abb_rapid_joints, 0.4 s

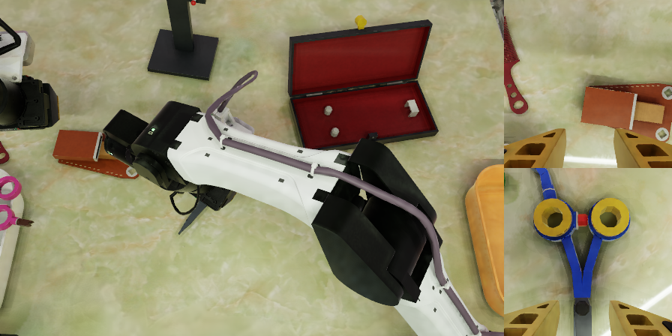R joints 58 133 109 -68 24 94, 293 30 42, 33 -25 -91, -59 -81 1, 33. L joints -3 86 67 -46 -1 -5, 356 298 141, 42 1 -91, 7 -100 2, 32. Camera 2 3 707, 42 -4 -91, -2 -100 4
T_ROB_R: MoveAbsJ [58.3,132.7,109.0,-68.2,24.5,94.4], vmax, fine, tool0;
T_ROB_R: g_MoveTo 33.3;
T_ROB_L: MoveAbsJ [-3.0,86.3,67.4,-45.7,-1.3,-5.3], vmax, fine, tool0;
T_ROB_L: g_MoveTo 32.3;

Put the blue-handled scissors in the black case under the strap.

T_ROB_R: MoveAbsJ [57.2,135.2,107.8,-64.6,24.2,93.7], vmax, fine, tool0;
T_ROB_R: g_MoveTo 34.5;
T_ROB_L: g_MoveTo 31.8;
